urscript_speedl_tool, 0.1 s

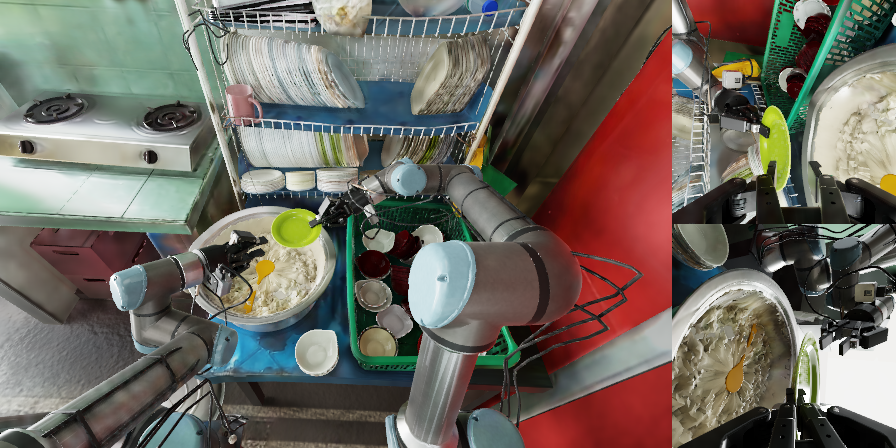R -41 669 593, -86 39 -33, -36 -92 -15, 3. L -173 647 492, 65 39 65, -28 92 -28, 36. Camera 964, 2 75 66, 100 -3 0

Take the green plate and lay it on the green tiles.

speedl(in_tool([0.002, -0.006, -0.004, 0.01, 0.03, -0.01]), a=5) # right
rq_move(255) # right
speedl(in_tool([0.005, -0.003, 0.102, 0.08, -0.01, 0.01]), a=5) # left
rq_move(150) # left
